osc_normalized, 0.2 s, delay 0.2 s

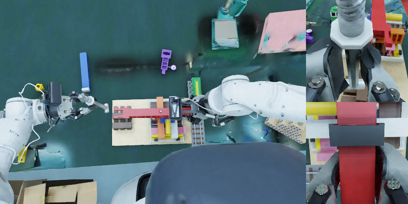R 367 -69 141, 3 51 -86, 100 -5 1, 28. L 407 230 201, 8 -100 1, -100 -8 3, 13. Camera 170 52 1050, 26 -2 -97, -7 -100 0

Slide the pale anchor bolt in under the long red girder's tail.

[0.000, 0.000, 0.000, 0.000, 0.000, 0.000, 1.00, -0.056, 0.009, -0.139, 0.141, -0.005, -0.066, 1.00]
